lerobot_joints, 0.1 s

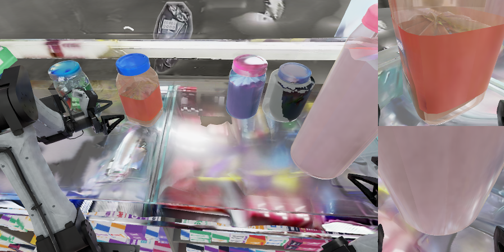R joints -66 108 57 -61 -64 -114, 238 -416 91, 75 51 -41, 57 -82 0, 98. L joints 31 122 56 31 75 34, 435 323 90, 68 -72 -15, -72 -69 1, 98. Camera -82 -5 568, 68 9 -72, 8 -100 -4
{"right_j1.pos": -66.4, "right_j2.pos": 108.4, "right_j3.pos": 57.3, "right_j4.pos": -60.9, "right_j5.pos": -63.6, "right_j6.pos": -114.4, "right_grip.pos": 100, "left_j1.pos": 30.8, "left_j2.pos": 121.7, "left_j3.pos": 55.9, "left_j4.pos": 30.6, "left_j5.pos": 74.8, "left_j6.pos": 33.6, "left_grip.pos": 100}

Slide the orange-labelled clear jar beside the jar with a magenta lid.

{"right_j1.pos": -66.4, "right_j2.pos": 108.4, "right_j3.pos": 57.3, "right_j4.pos": -60.9, "right_j5.pos": -63.6, "right_j6.pos": -114.4, "right_grip.pos": 100, "left_j1.pos": 29.9, "left_j2.pos": 123.2, "left_j3.pos": 57.4, "left_j4.pos": 31.3, "left_j5.pos": 78.0, "left_j6.pos": 33.1, "left_grip.pos": 100}
